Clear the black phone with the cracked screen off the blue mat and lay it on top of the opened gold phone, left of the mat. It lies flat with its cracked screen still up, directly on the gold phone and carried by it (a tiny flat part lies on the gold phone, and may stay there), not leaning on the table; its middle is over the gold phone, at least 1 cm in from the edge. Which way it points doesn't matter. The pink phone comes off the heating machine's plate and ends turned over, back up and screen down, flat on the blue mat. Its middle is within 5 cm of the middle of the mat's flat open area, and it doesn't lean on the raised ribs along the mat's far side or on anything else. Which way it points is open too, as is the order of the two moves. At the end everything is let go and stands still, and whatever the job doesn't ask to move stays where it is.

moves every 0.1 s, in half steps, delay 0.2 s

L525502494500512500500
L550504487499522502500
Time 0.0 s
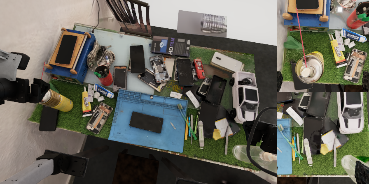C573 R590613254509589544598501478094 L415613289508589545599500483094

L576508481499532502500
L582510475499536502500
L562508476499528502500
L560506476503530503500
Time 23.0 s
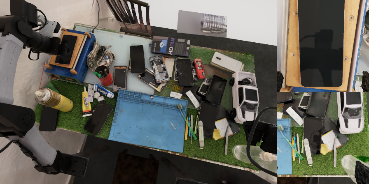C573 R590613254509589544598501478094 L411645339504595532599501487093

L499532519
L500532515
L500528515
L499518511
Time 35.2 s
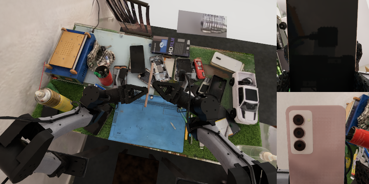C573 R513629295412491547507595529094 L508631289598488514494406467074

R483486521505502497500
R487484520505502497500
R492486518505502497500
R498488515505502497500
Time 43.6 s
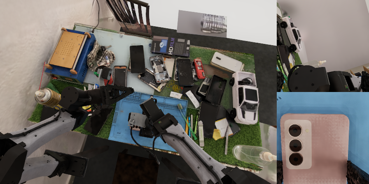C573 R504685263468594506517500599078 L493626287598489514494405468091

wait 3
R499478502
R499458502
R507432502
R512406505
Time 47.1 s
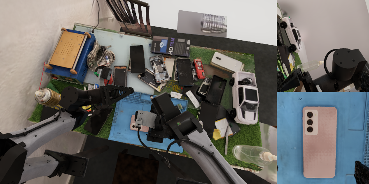C573 R511662261467594506517500599093 L493626287598489514494406468091

hold
hold
hold
hold
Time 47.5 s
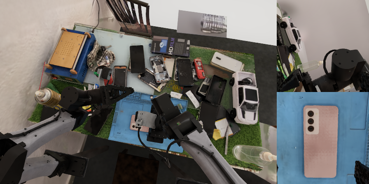C573 R512662260467594505517500599093 L493626287598489514494406468091

hold
hold
hold
hold
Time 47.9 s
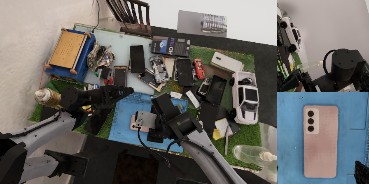C573 R512662260467594505517500599093 L493626287598489514494406468091

done
